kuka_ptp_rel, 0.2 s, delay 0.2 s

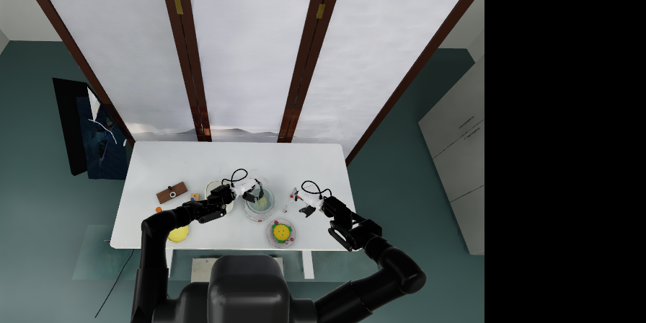R joints 124 -60 -55 102 -63 0 2, 405 -255 216, -16 54 -83, 96 27 -2, 40, tips -53 122 179, -56 183 195, -58 128 143, -77 133 132, -96 140 122. L joints -94 4 20 -65 27 8 9, 470 -106 175, -22 -79 -57, 96 -28 2, 21, tips 38 117 198, 41 174 210, 43 126 150, 65 130 145, 85 133 139. Camera 22 -6 1269, 49 -1 -87, 0 -100 1

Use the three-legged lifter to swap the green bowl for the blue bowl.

R: PTP_REL {A1 3.02, A2 -4.11, A3 -0.71, A4 2.14, A5 -2.29, A6 3.12, A7 2.42}
R: GRIP(47.6)
L: PTP_REL {A1 1.32, A2 0.40, A3 -2.30, A4 0.00, A5 2.51, A6 -0.57, A7 1.20}
L: GRIP(0.0)
